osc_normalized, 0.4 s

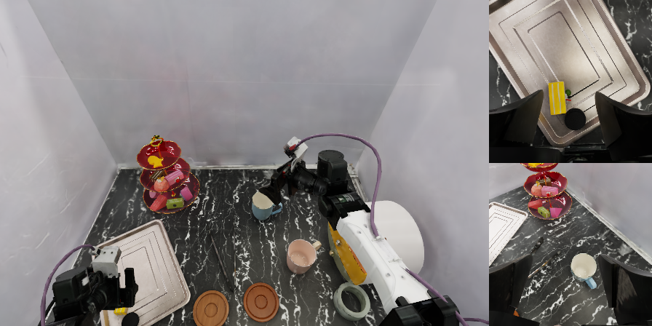R 424 -114 311, 60 77 -22, 79 -62 -1, 94. L 188 321 104, 73 -5 -68, -2 -100 4, 72. Camera -52 -33 857, 70 0 -71, 0 -100 0

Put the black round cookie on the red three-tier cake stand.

[0.000, 0.000, 0.000, 0.000, 0.000, 0.000, -0.99, -0.320, -0.079, -0.017, 0.027, 0.156, 0.134, -0.52]
